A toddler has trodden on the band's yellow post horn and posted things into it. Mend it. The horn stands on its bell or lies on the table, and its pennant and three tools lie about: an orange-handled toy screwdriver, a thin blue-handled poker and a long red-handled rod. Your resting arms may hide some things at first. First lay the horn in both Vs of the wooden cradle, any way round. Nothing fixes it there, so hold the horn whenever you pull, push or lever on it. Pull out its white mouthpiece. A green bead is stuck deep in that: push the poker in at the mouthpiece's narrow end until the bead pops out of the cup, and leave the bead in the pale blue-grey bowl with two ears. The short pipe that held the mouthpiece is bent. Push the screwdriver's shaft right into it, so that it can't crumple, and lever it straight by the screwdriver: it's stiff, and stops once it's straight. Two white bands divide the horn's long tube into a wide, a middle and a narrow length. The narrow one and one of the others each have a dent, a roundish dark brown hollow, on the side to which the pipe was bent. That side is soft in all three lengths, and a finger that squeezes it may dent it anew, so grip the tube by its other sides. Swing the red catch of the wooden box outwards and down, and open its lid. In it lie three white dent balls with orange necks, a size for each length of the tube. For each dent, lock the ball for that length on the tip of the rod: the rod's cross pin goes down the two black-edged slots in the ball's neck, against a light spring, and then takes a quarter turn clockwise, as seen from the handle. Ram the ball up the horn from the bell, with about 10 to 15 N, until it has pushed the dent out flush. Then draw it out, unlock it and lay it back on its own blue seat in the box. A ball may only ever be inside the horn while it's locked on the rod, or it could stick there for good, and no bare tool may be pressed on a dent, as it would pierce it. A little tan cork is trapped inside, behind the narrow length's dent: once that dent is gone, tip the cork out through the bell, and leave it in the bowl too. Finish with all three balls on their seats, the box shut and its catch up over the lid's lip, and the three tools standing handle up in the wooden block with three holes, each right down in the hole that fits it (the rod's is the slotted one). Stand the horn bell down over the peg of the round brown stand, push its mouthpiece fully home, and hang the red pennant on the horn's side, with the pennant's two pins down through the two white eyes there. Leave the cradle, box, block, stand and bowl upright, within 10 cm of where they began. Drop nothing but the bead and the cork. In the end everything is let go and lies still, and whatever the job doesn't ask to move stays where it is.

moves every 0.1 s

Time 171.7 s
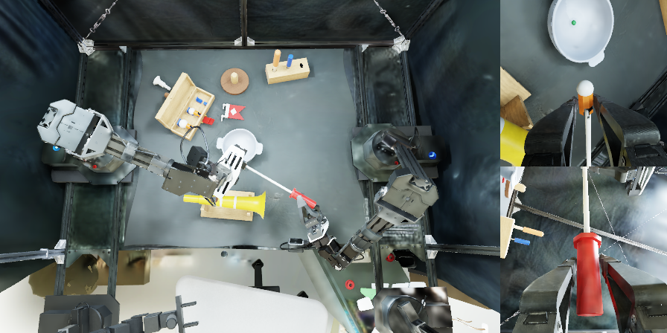C578 R542725277447480582474411462021 L501726300529586543544449574015

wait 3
R500499498
R500499497
R500499497
R500498498
R499499498
hold
hold
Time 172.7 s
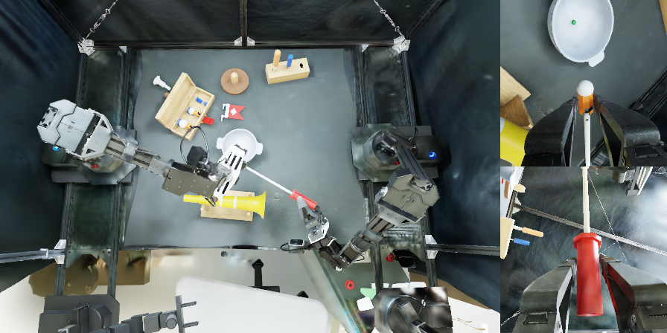C578 R542725277447480582475411462021 L501726300529586542544449574015

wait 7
R500500501
R499500501
R498500502
R497500502
R496501503
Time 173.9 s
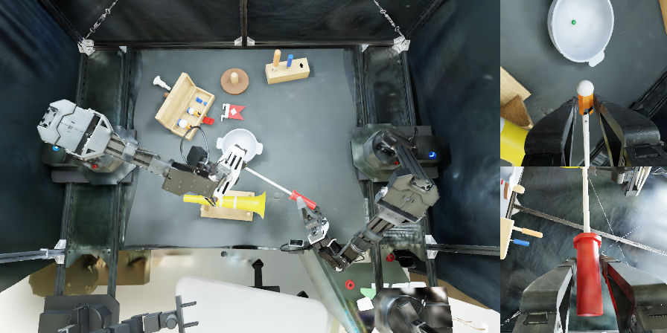C578 R542724276446480582475411462021 L501726300529586542544449574015

R496501504
R497501505
R497501504
R498501504
R498501504
R498501504
R498501504
R499501503
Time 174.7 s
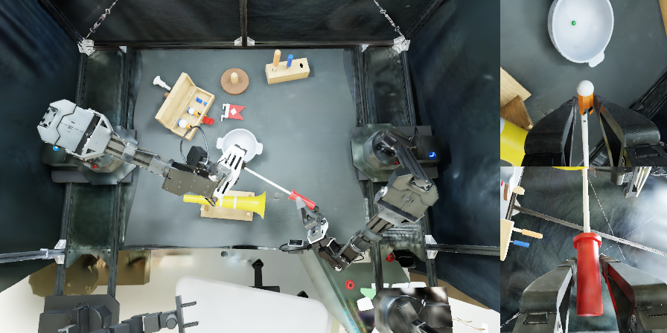C578 R541724276446480582475411462021 L501726300528586543544449574015

R499501503
R499501502
R499500502
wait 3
L499500499
L497500500
L495500500
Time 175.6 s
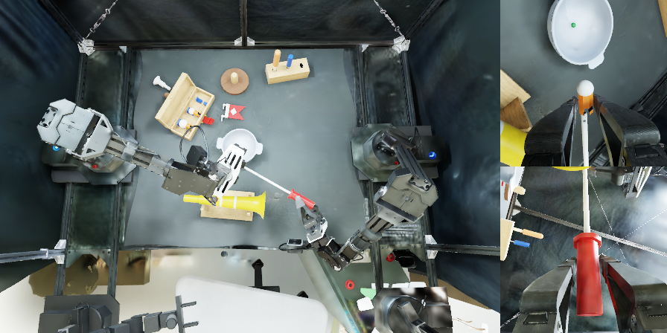C578 R541725277446480582475411462021 L501726301528586543544449574015

L494500500
L495500500
R503499497 L496500500
R503500497 L496500500
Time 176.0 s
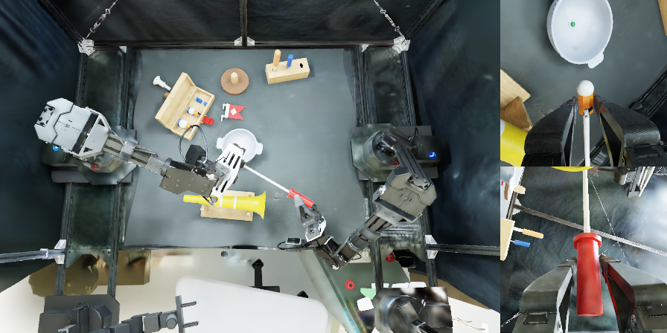C578 R540725278447480582474411462021 L500726301530586542544448574015

R503500498 L496501500
R502499498 L496501499
R502500497 L498500499
R501500498
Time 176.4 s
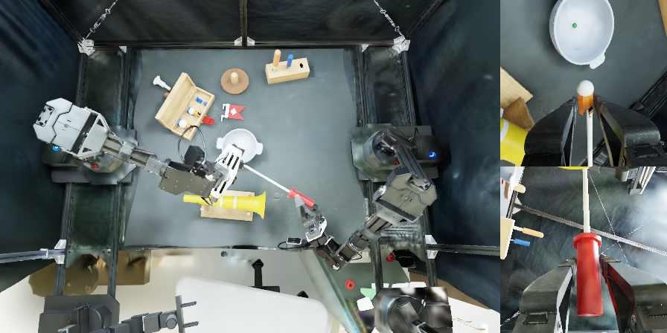C578 R541725278447480583474411462021 L499726301529586542544449573015

R500500498
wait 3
L501500502
L502500504
L502500504
L501500504
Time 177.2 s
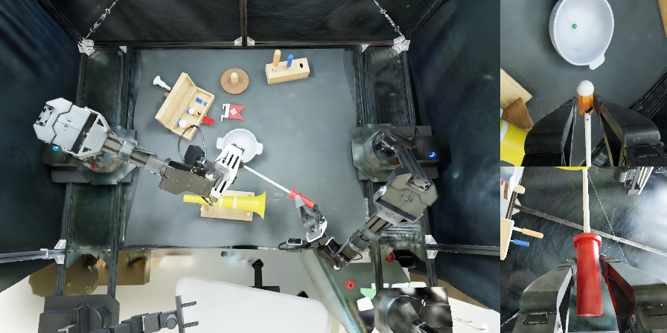C578 R541725277447480582474411462021 L499726301529586543544449574015

L501500503
L501500502
L501500502
L501500502
L501500502
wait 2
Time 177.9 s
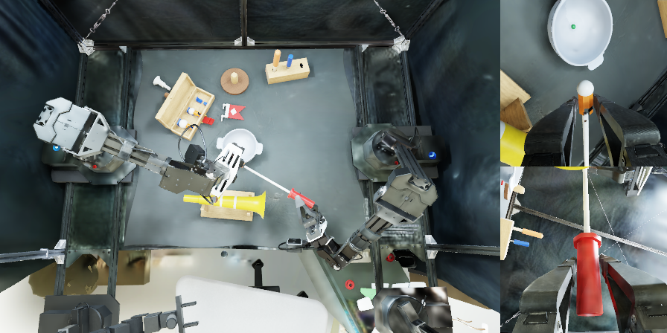C578 R541725277446480582475411462021 L500726302529586543544449574015

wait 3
R500500501
R500500502
R499500501
R498500502
R498500502
R497500503
R497500503
R496500504
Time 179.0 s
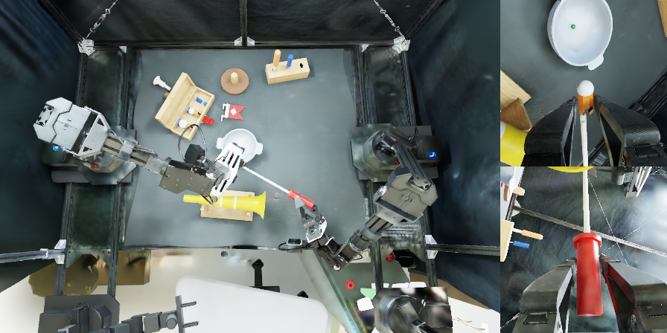C578 R540725277446480582475411462021 L500726302529586543544449574015

R496500504
R497500505
R498500504
R498500503
R498500503
R498500503
R498500503
R499500503
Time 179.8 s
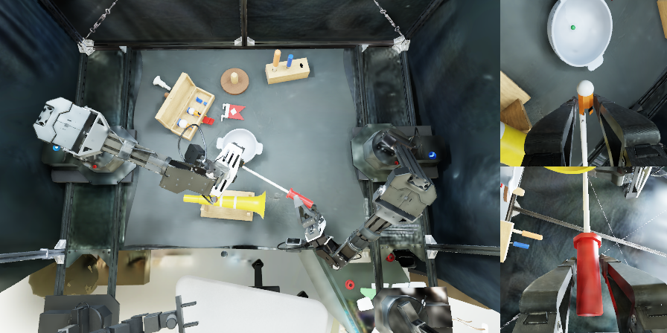C578 R540725278446480582475411462021 L499726302529586543544449574015

R499500503
R499500502
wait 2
L498501500
L497500500
L495501500
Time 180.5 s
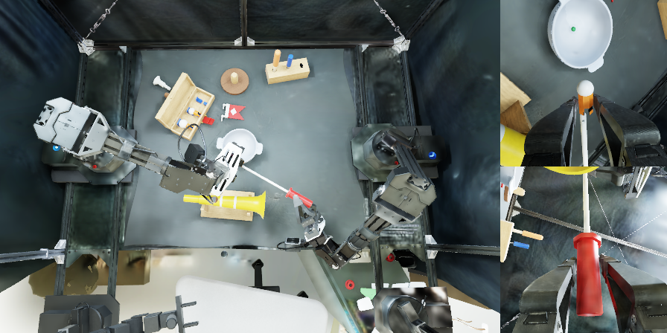C578 R539725278446480582474411462021 L499726302528586543544449574015

L494499500
L495498500
R502500499 L496497500
R502500498 L496498499
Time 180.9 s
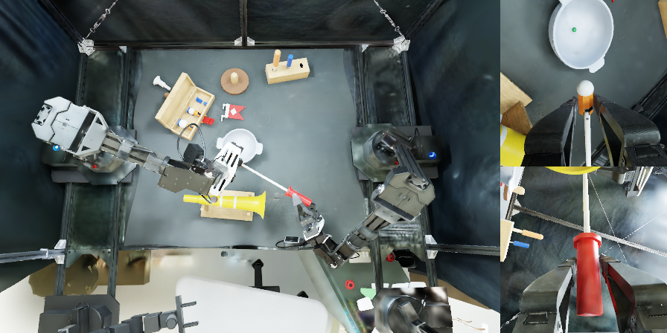C578 R539725279447480582474411462021 L498727302529586542544449574015

R502499498 L496498499
R501500498 L497498500
R501500498 L497498500
R501500498 L498498500
R501500498 L498499500
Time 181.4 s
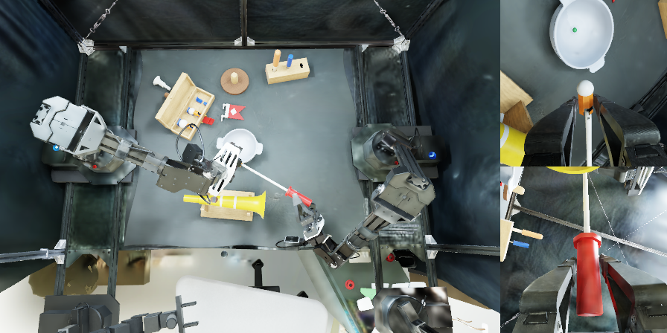C578 R539725279447480582474411462021 L498726302529586542544449574015

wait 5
L501500501
hold
L502500501
L502501500
L503501500
L504500500
L505500499
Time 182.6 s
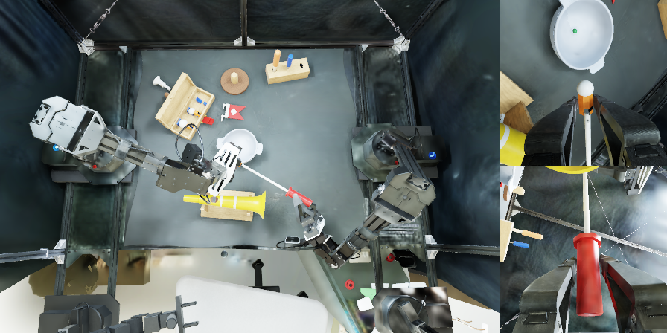C578 R539725278447480582474411462021 L498726302529586542544449574015

L506500499
L506501498
L506502498
L505503498
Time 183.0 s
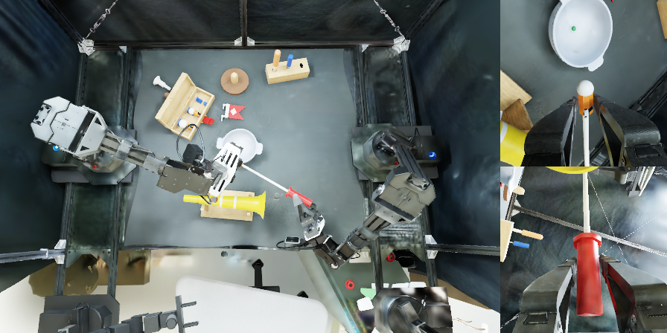C578 R539725278447480582474411462021 L499726302529586543543449574015

L504503499
L504502499
L503502499
L503502499
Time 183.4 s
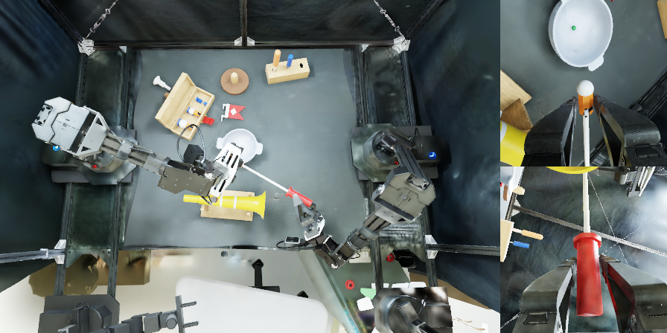C578 R539725278447480582474411462021 L499726302529586543544449574015

L503502499
L502500500
hold
hold
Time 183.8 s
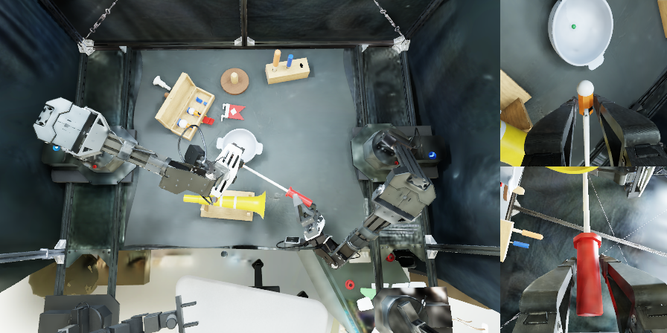C578 R539725278446480582474411462021 L499726301529586543544449574015

hold
R497499502
R494500503
R493500505
R491500506
R493500505
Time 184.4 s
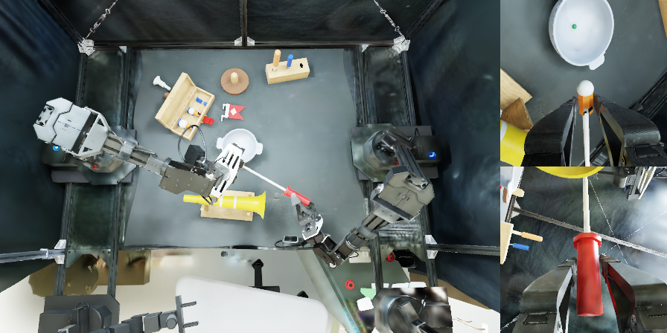C578 R538725279446480582475411462021 L499726301529586542544449574015

R492500505
R492500506
R493500505
R494500504
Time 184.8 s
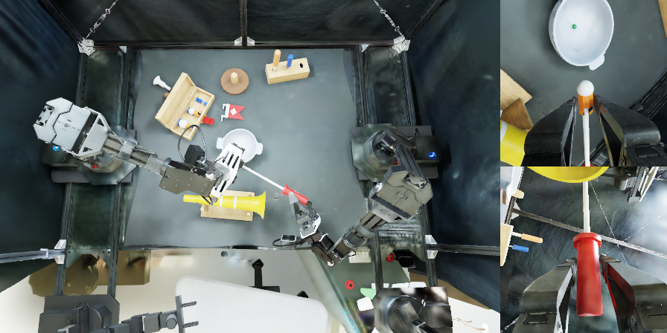C578 R536725280446480582475411462021 L499726301529586542544449574015

R496500503
R497500503
R497500502
R497500503
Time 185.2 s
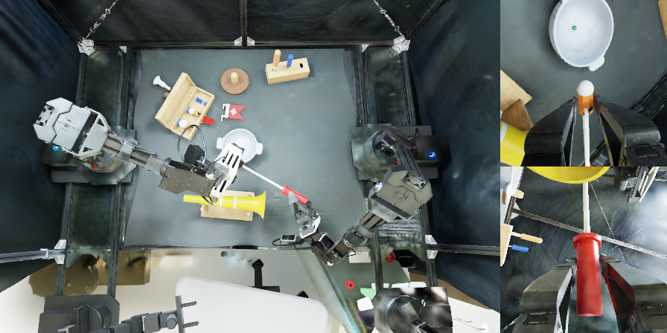C578 R536725280446480582475411462021 L499726301528586543544449574015

R497499502
R498500502
R498500502
R498500502
R498500502495500504490 L501500499502500498490
R498500502490501507490 L501500499504500497490
R498500502484501509490 L501500499506500496490
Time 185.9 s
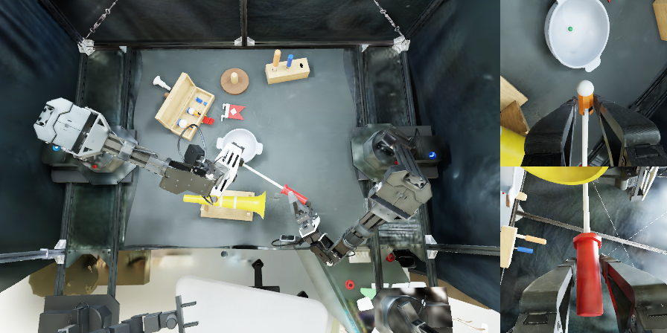C578 R536725280447481583477409465021 L499726302529585545543447573015

R498498502481501511490 L500501497507501496490
R499497502480500512490 L499501496507501496490
R499497502480501512490 L499501494507502496490
R499498502480501511490 L499501494507502496490
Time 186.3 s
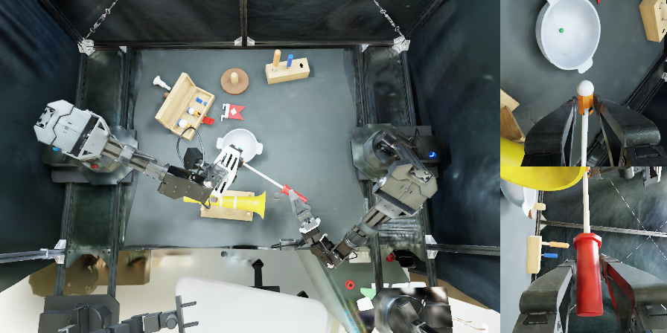C578 R536726281448494586491401488021 L500726303533579552539438568015

R499498501479501511490 L499501495507502496490
R499498501479501511490 L499501494507502496490
R499498501479501512490 L499500494507502496490
R499499501480501512490 L499500494507502496490
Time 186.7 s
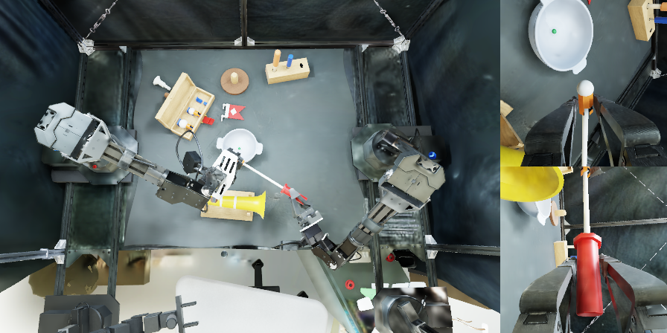C578 R536725281448508585505401512021 L500726303536573558536432564015

R500499502480501511490 L499500494507502496490
R500499503481501511490 L499500494507502496490
R500500503481501511490 L499499494507502496490
R500500503481501511490 L499499495507502496490
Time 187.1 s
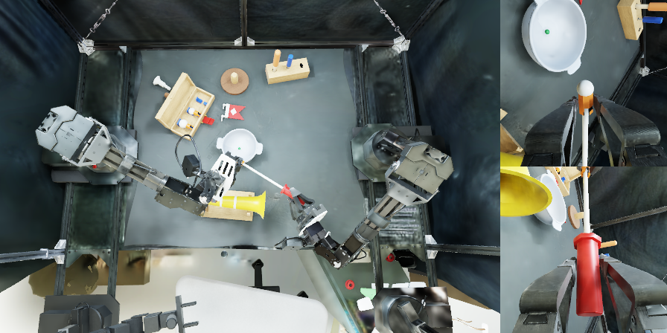C578 R536725280447520582518408534021 L500726303539567563533426558015

R500500503481501510490 L499500495507502496490
R500501504481501510490 L500499495508502496490
R500501504481501510490 L499499495508502496490
R500501503484501509490 L499499496506502497490
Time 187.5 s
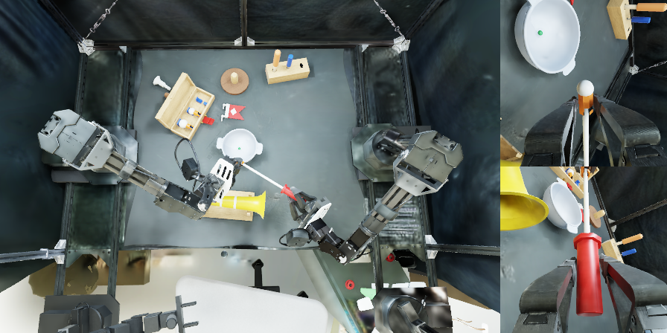C578 R536725280443531576529421554021 L500726303541560568529420553015

R500501503487501507490 L499498496503502498490
R500501503492501504490 L499499496
R500501504496501501490 L500499496
R503501502 L500499496
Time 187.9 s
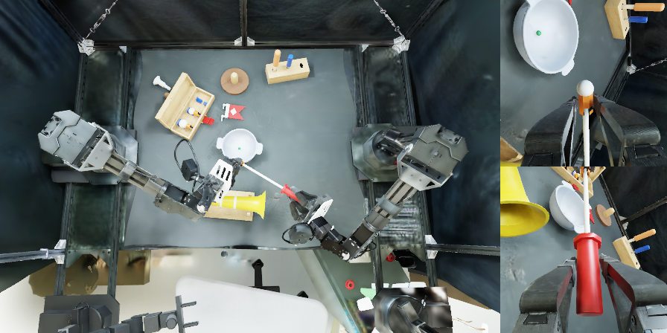C578 R536725280442535574533427560021 L499726303542559569529419552015

R506501501 L500499496
R507502499 L500499496
R509503498 L500499496
R510503497 L499500497
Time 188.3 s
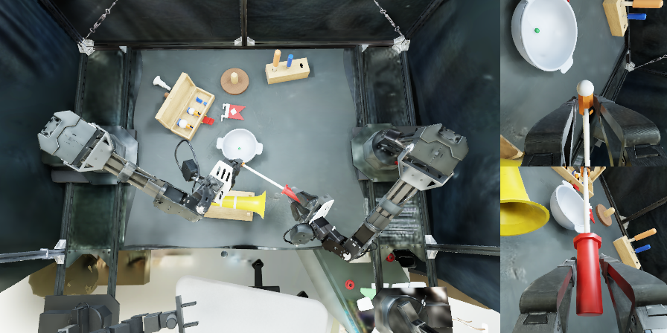C578 R536725280441535573533428561021 L500726302544558569529419551015

R510502497
R509502499
R508502500 L498500501
R506502500
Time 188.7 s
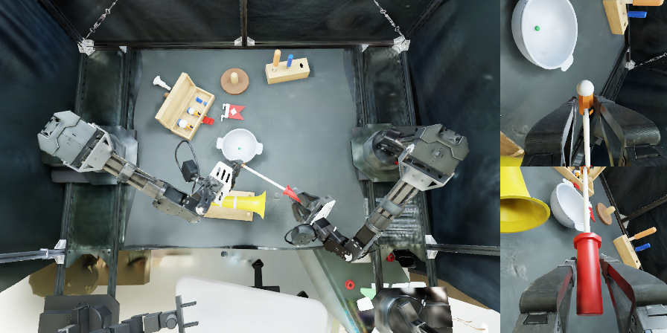C578 R537725279442535573533428561021 L500726301544558568529419551015

R507501500
R507501500
R506501500 L499500502
R505501500 L499500502
R505500499 L499500502
R504500498 L499500502
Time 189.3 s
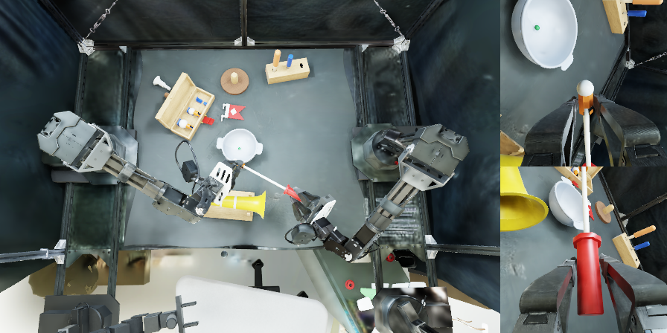C578 R538726280443535574533427560021 L500726301545558568529419550015

R503500498 L499500502
R503500498 L499500502
R503500498 L499500502
R500500499 L499500502
R498500501 L499500502
R498500501 L499500502500499501518
L499500502500499500518
L500499502500500500515
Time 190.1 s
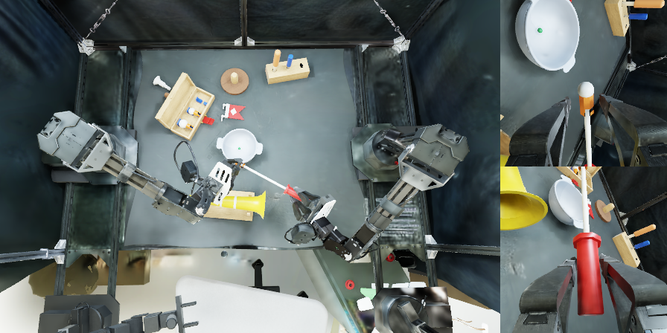C578 R538726280443536574533427560021 L499726301543559568529419551031

L502499501
L502499501
hold
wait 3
L494492492
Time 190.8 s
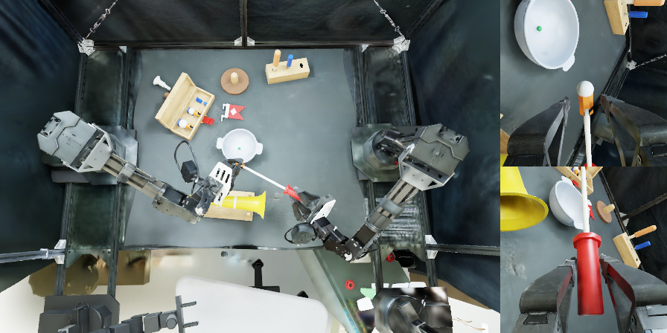C578 R538726280443536574533428561021 L499726301544559568529419551032

L489484483
R513504496501496501490 L487483474495497501528
R527510492501492501490 L489485468490494500528
R527509489501492501490 L493490476491494500516
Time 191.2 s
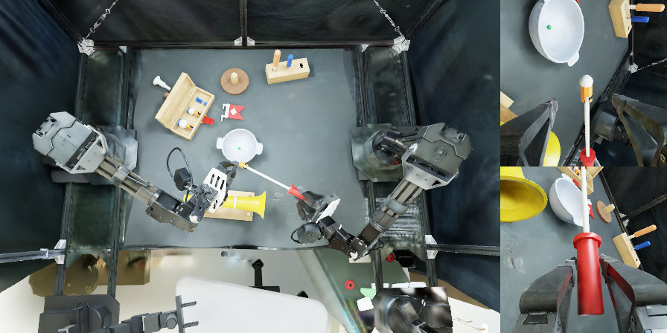C578 R542727279439534572531427561021 L495721294540563567528422556059

R531509488500491501490 L496495480491494501500
R535510491500492501490 L498500480489493502500
R541511491500491501490 L498503478488492503500
R529508493500493500490 L499505484492495502500
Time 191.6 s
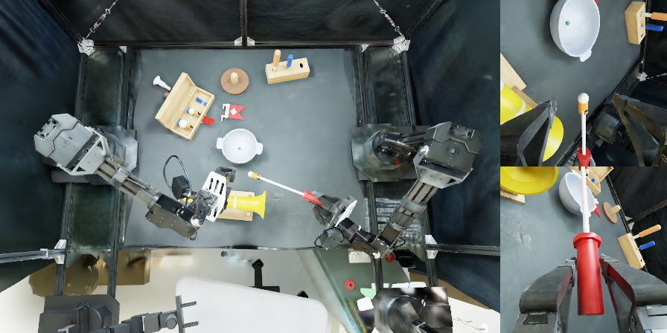C578 R553730276432533565526428564021 L494720289534571562525430567059

R529508496501494500490 L500506484492494503500
R534510498501494500490 L500508481491493504500
R541511496502492500490 L500509479489492505500
R530508496502494500490 L500507485492494503500
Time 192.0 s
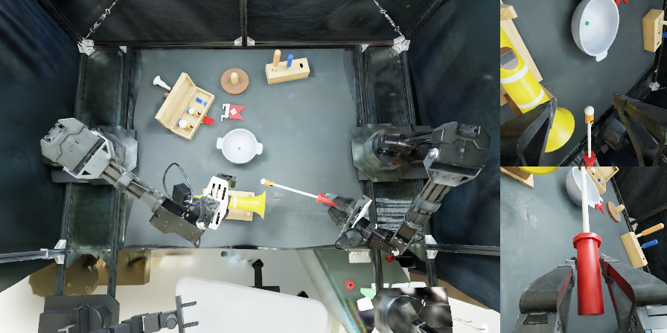C578 R564733275427533559520427566021 L494721283527578556523438575060

R526512493502491500490 L501509484491493504500
R525516490501489500490 L501511481490491505500
R525517489502488499490 L502511481490491505500
R513517488502489499490 L502513481490491505500
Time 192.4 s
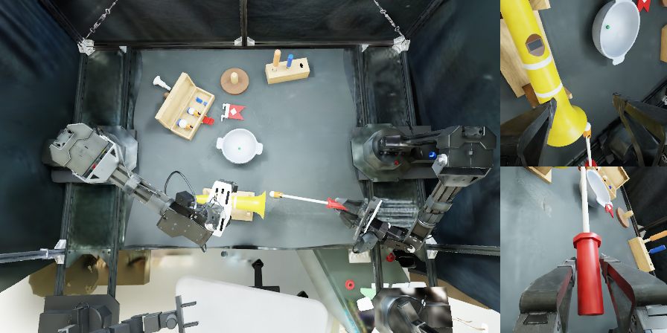C578 R571737271420533550512428568021 L494724278518585549520448583060

R501514488502491499490 L503514482490491504500
R496513490502492499490 L504514484491492504500
R496511491502493500490 L504512486492493504500
R498508495502496500490 L504510488494494503500
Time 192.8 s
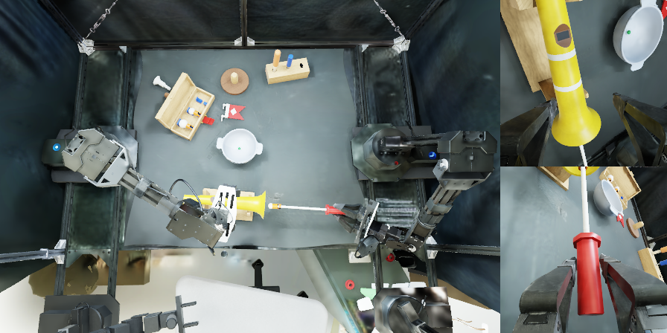C578 R570740267416534542505428569021 L495727273511590542516456589060

R500506498 L504509491495494502500
R501504501 L503509492495495502500
R502504501 L503508492495495502500
R502504502 L503508492495495502500
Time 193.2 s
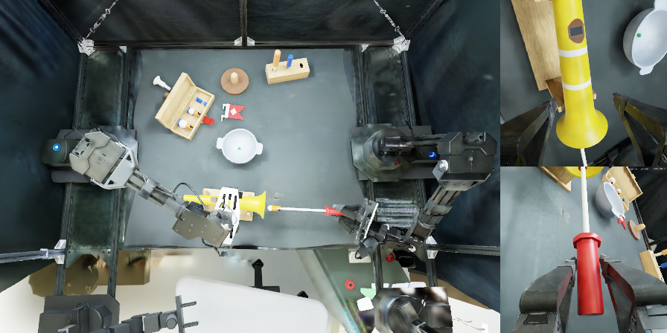C578 R570740267416534541505427569021 L496730271507592539513461591060

R502504501 L503507493496495501500
R502503501 L502505495498496501500
R502502501 L501503496
L501502497
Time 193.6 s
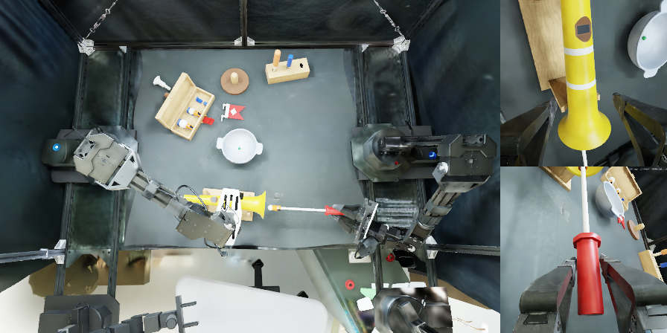C578 R570741267416533542505427568021 L496730271505593538511462592060

L501502497
L501502497
L501502498
hold
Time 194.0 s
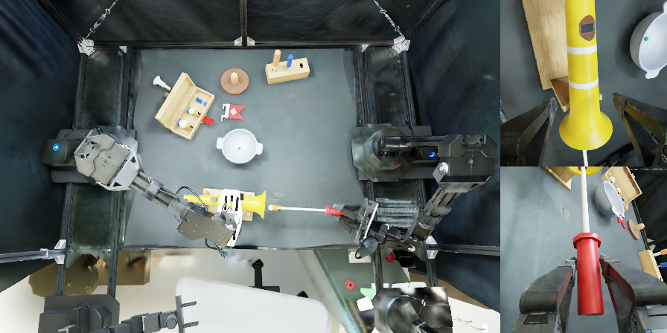C578 R571741267416533542505427568021 L496731270505593537510463592060

hold
hold
hold
L499509505
L499519509
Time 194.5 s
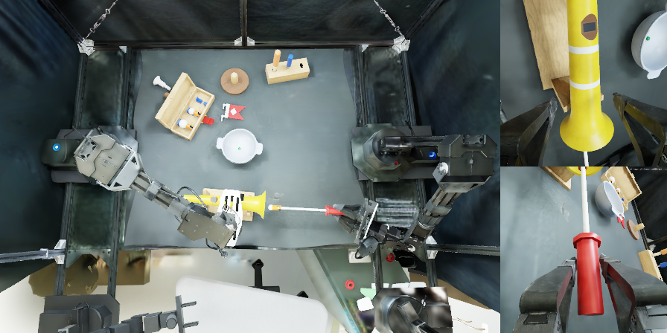C578 R571741267416533542505427568021 L496733270505593536510463592060

L498526512
L497525513
L498518509
L499512506
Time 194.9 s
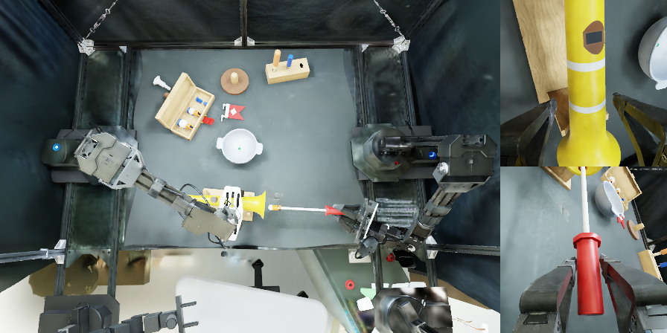C578 R571741267416533542505427568021 L496741273504593536510463593060

L500505503
L499502503
L498501502
L498501502
L498501503
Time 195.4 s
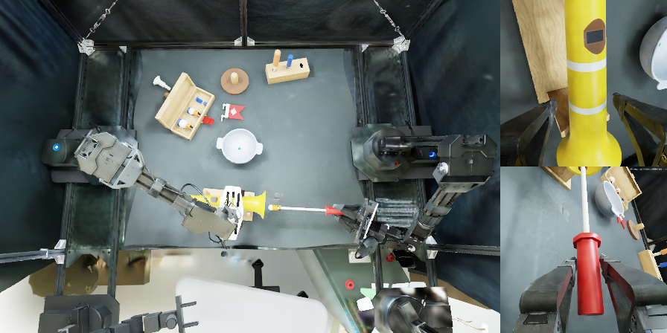C578 R571741267416533542505427568021 L497742274505593536510464593060

L498501502
L499500502500500501460
L500499501500500500460
L499499501500500501460
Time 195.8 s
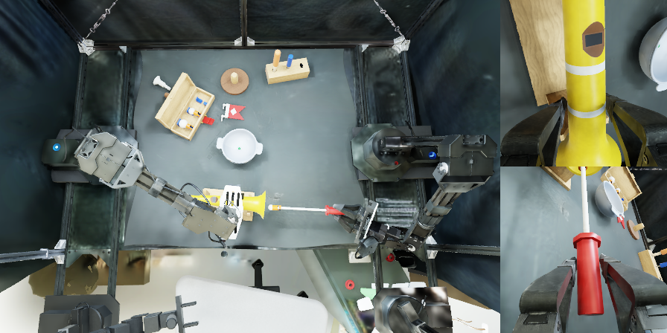C578 R571741267416533542505427568021 L496742274504593537510463593039

L500499500499500500463
L499499500499500500463
L500499500500500500463
R490500501500501500490
R480500502500502500490
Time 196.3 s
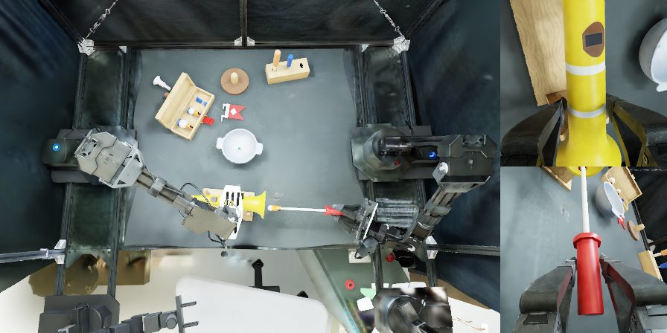C578 R569741267415533542505427568021 L496742274504593536509463593039

R471500503
R467500503500502499490
R466500501 L500503500
R466499501 L501506500499500501490
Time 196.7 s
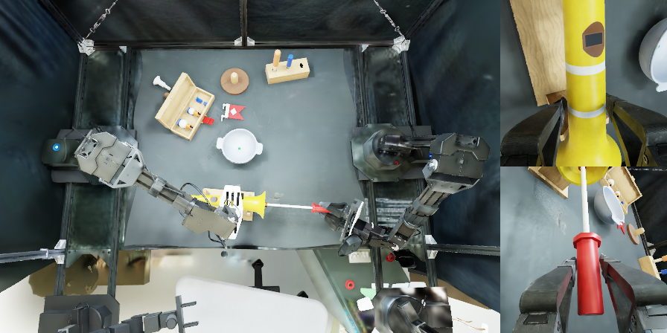C578 R559741269417533544506426567021 L496742274504593536509463593039

R465499500 L501508500
R465499499 L501511500
R464499500 L501511501
R464498500 L500510501
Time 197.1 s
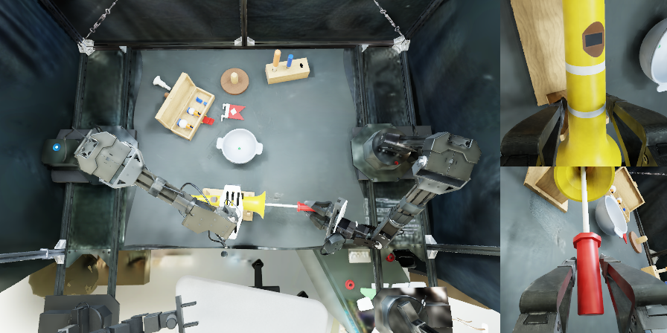C578 R547742271417534544506426567021 L496742274504593536509464593039

R464498500 L500510500
R463498500 L500510500
R464498500 L500510500
R466497500 L500510500
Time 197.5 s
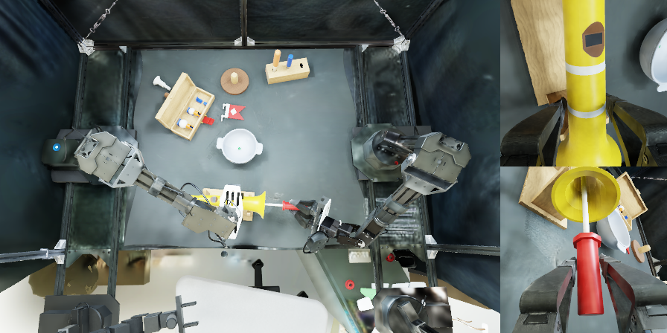C578 R536742271417534544506426567021 L496742274504593536509464593039

R476497499 L500510500
R483497498 L500510500
R487497497 L500510500
R486498498 L500510500
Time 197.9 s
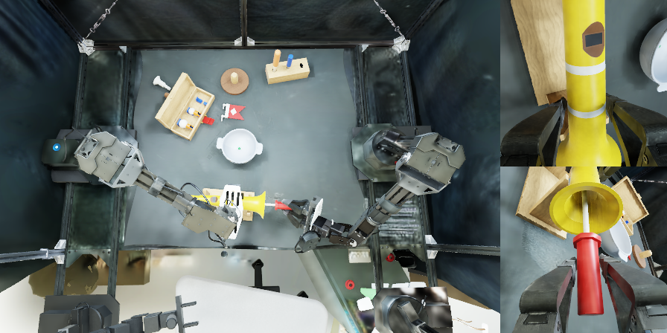C578 R531742272417533544506426567021 L496742274504593536509464593039

R486498498 L500510500
R486498499 L500510500
R485497499 L500510500
R486497500 L500510500
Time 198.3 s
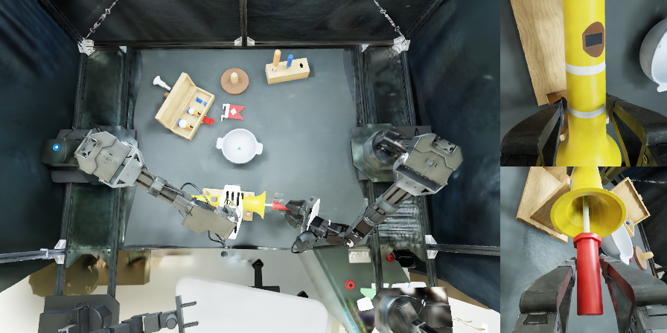C578 R529742272417534544506426567021 L496742274504593536509464593039

R485496500 L500510500
R483496500 L500510500
R483495501 L500510500
R483495501 L500510500
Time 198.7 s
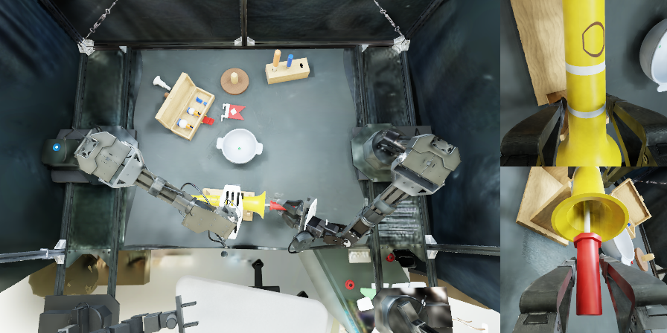C578 R527742272417534544505426567021 L496742274504593536509464593039

R482495501 L500511500
R483494501 L500510500
R487495500 L500511500
R493495498 L500510500
